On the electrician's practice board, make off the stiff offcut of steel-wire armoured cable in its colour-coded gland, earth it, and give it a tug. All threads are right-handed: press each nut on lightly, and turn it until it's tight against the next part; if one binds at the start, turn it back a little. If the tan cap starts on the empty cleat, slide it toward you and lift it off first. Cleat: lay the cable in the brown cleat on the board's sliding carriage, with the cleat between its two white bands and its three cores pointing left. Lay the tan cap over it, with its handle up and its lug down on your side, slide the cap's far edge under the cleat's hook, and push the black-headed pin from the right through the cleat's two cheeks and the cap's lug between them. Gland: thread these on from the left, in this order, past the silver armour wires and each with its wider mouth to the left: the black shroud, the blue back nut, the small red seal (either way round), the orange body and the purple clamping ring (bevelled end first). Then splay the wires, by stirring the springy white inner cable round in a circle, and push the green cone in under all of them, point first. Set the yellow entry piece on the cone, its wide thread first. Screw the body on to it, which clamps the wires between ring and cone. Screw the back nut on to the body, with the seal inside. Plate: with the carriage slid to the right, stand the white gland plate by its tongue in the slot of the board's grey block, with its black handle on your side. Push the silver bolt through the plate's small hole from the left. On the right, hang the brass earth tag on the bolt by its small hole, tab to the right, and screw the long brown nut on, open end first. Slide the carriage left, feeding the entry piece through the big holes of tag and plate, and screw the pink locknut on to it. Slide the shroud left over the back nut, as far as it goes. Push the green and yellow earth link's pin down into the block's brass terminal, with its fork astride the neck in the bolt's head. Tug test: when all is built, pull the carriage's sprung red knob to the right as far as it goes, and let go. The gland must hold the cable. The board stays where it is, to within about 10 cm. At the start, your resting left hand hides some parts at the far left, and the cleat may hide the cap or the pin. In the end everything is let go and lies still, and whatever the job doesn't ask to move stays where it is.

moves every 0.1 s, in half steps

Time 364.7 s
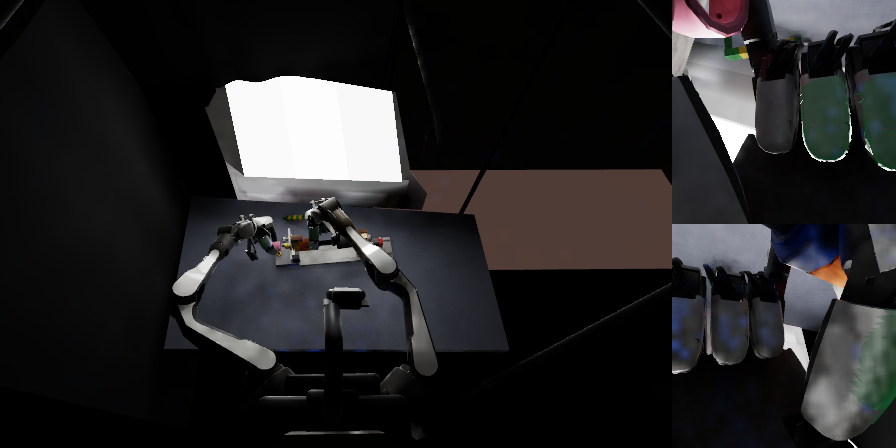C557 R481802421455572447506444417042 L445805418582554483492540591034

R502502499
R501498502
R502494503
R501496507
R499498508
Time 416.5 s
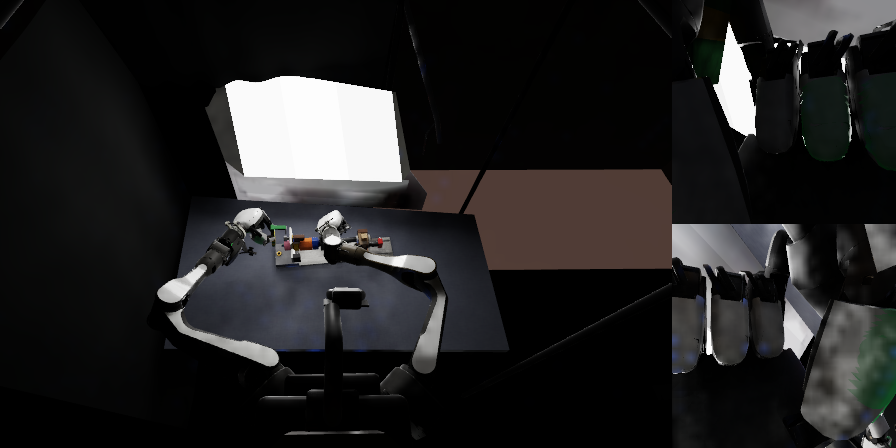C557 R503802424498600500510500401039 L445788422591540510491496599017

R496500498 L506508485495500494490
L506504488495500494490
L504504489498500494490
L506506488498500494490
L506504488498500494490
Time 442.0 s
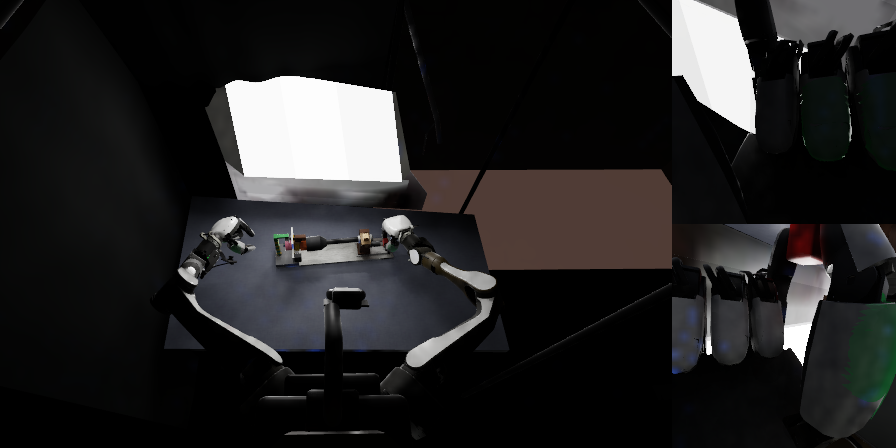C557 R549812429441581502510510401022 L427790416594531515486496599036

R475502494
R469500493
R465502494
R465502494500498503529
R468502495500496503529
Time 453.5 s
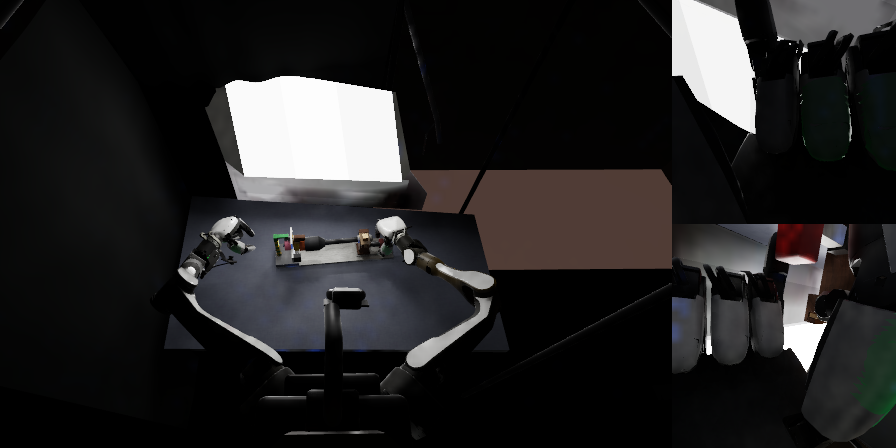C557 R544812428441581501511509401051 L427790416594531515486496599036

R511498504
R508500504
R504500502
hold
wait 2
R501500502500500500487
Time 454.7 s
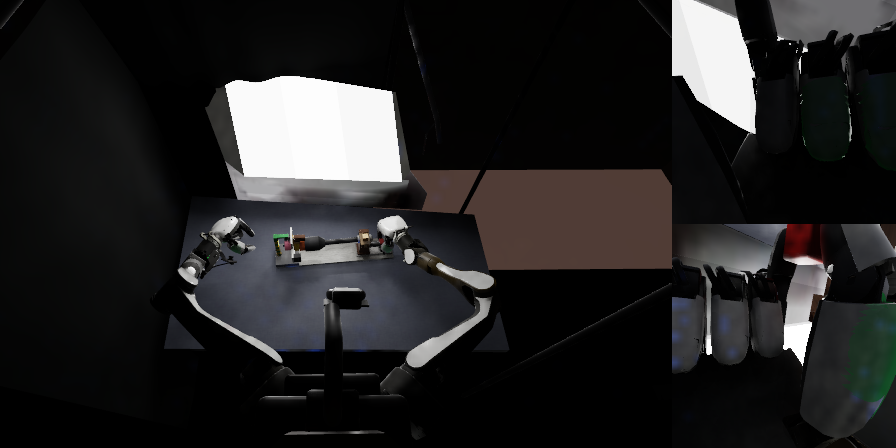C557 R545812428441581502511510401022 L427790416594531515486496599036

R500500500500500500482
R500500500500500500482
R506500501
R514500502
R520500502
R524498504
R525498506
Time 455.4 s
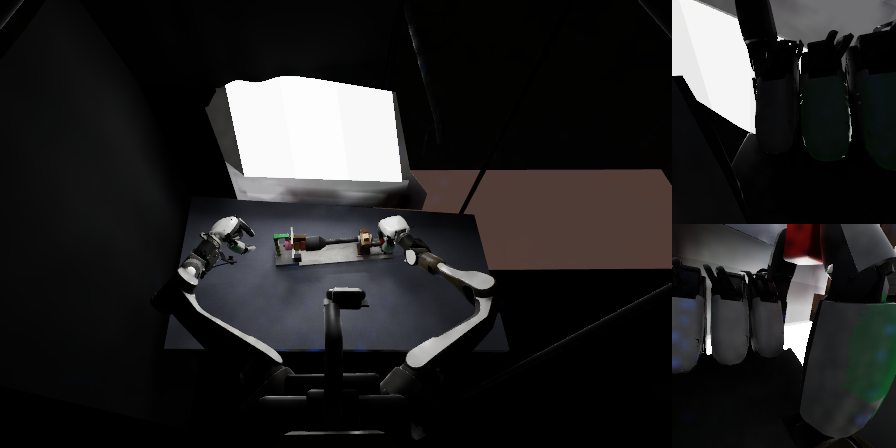C557 R546812429440580501511510401022 L427790416594531515486496599036

R531498507
R528498506
R529498508
R531498507
R531498507
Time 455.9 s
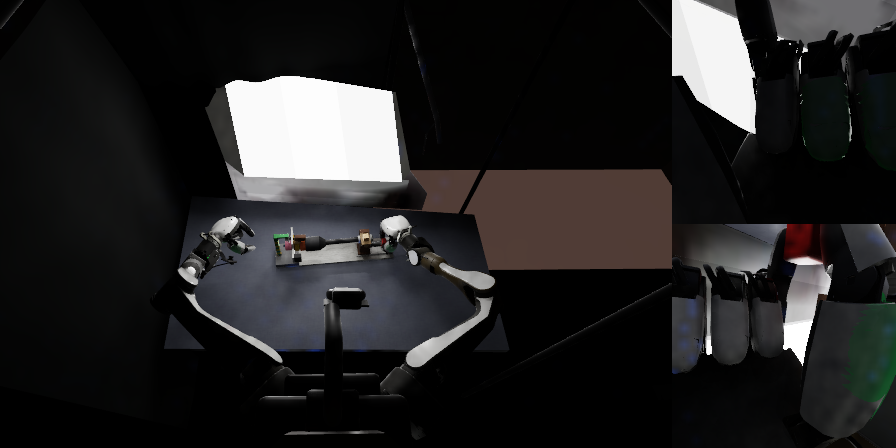C557 R547812429439580501512510401022 L427790416594531515486496599036

R528498506
R523498507
R522498506
R522498506
R522498506
R519498505
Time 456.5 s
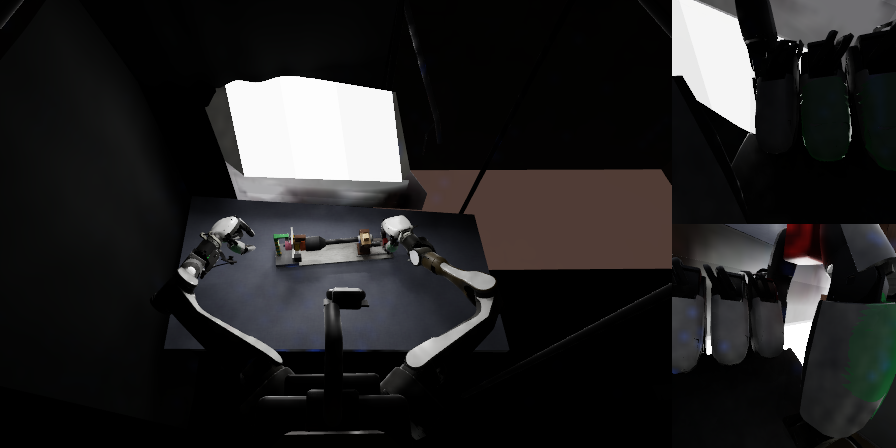C557 R548812429440580501511510401022 L427790416594531515486496599036

R516498505
R511498504
R511498504
R511498504
R511498504
R510498503
R508498504
R508498504
R508498504
R507498502
R507498502
R507498502
R507498502
R507498502
R507498502
R498498501
R487498500
R478500497
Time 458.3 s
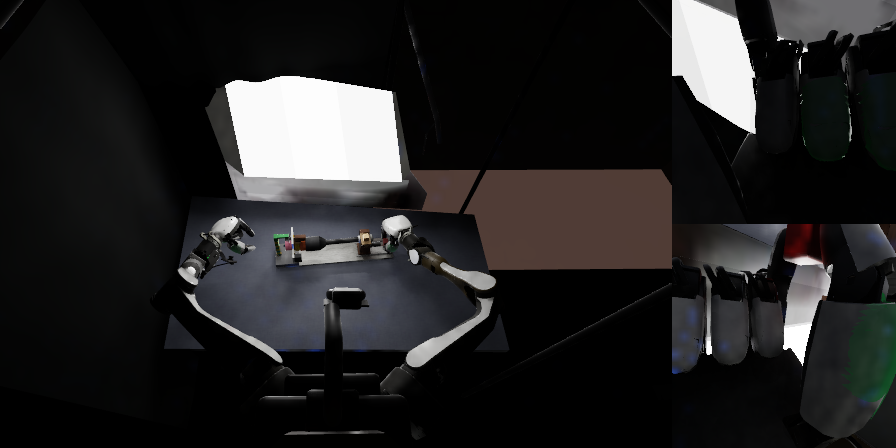C557 R549812429441581501511509401022 L427790416594531515486496599036

R468500495
R469500493500498503532
R471500495501498504532
R471500495501498504525
R459504489496496508516
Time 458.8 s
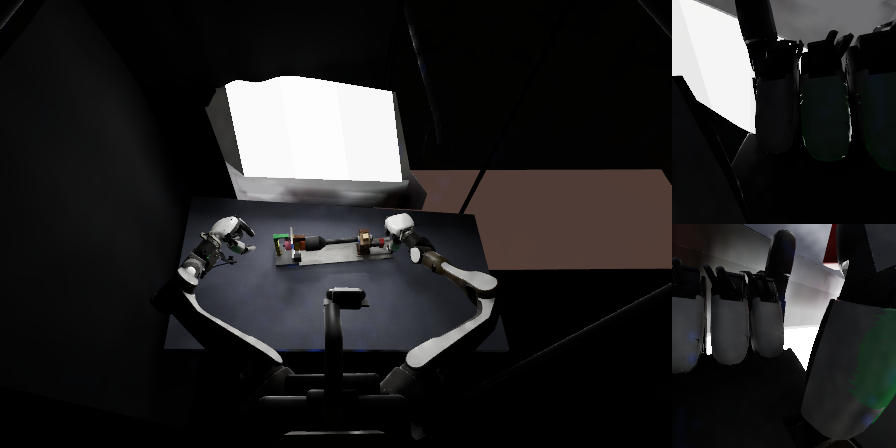C557 R553811431446584506508512401039 L427790416594531515486496599036

R448508482495494509510
R445506482496492511507
R455506484496494508505
R471506489497494502505
R486502495
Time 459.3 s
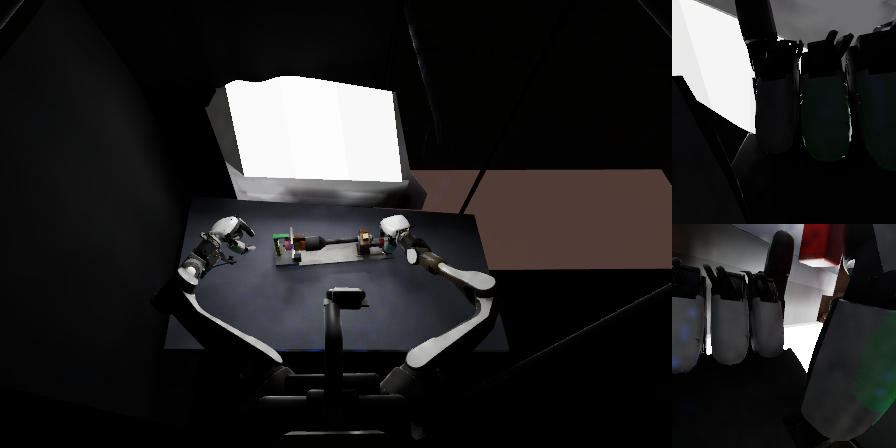C557 R547812429442582503510511401044 L427790416594531515486496599036

R517472502
R544444504
R566424510
R581418513503504498500
R559448510505504496500
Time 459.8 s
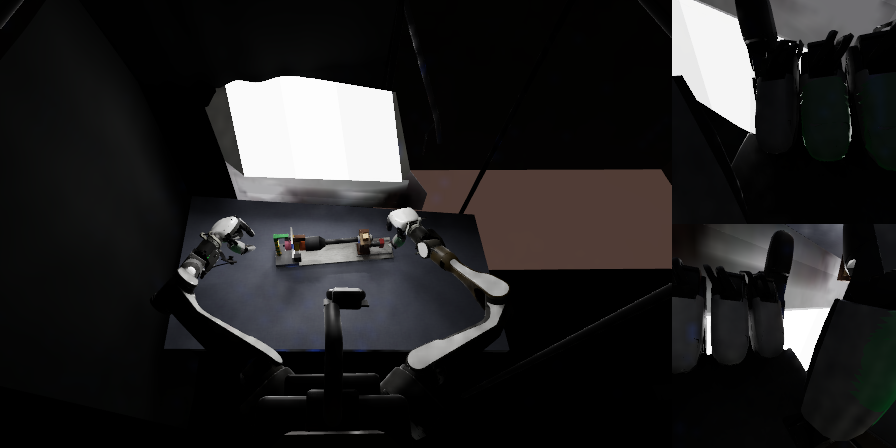C557 R555799430440580502511511401044 L427790416594531515486496599036

R535480506504502495500
R512498499
R500502497
hold
hold
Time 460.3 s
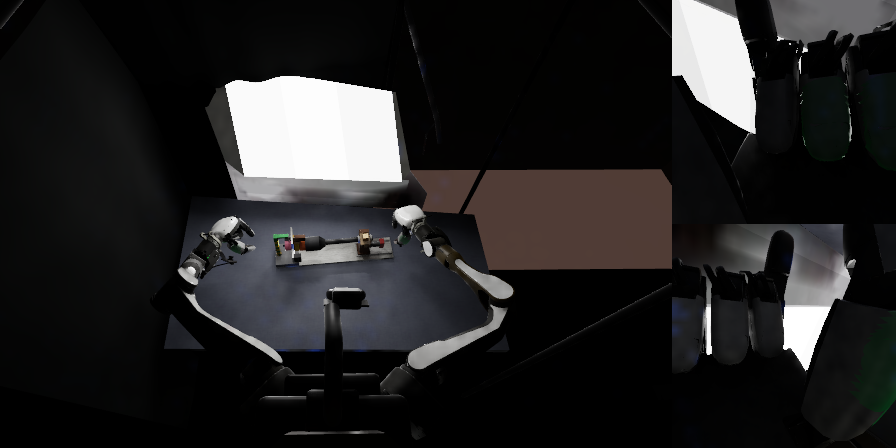C557 R558798431442581503510511401044 L427790416594531515486496599036

hold
hold
hold
hold
hold
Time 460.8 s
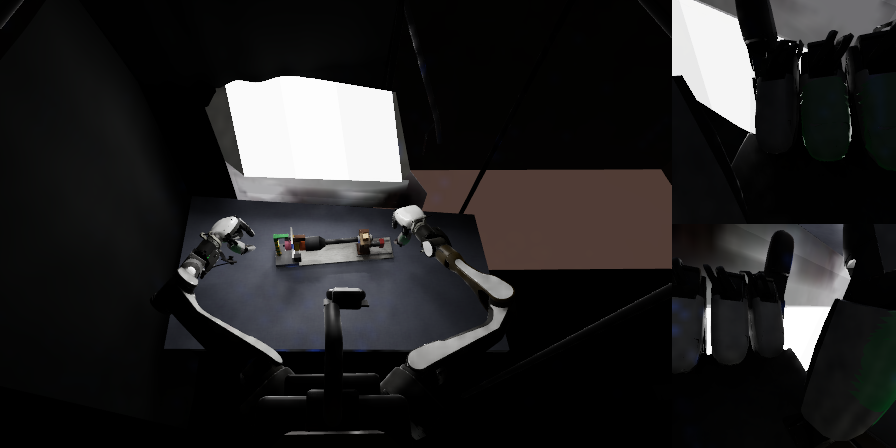C557 R558798430442581503510511401044 L427790416594531515486496599036

hold
hold
hold
hold
hold
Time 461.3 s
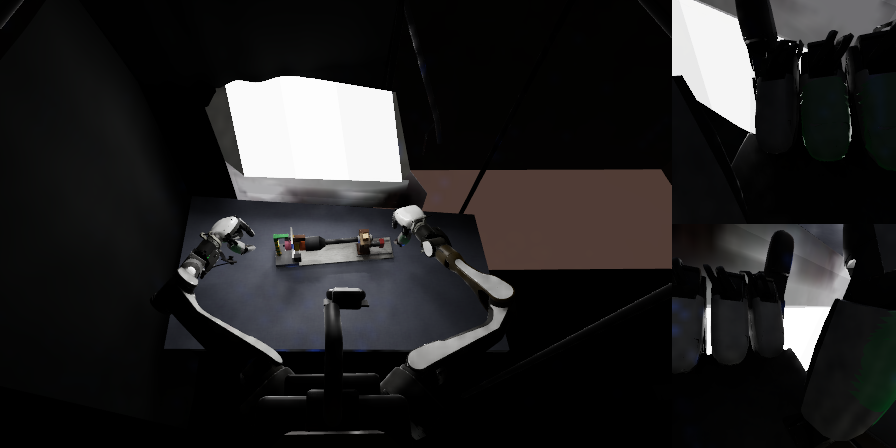C557 R558798430442581503510511401044 L427790416594531515486496599036

done
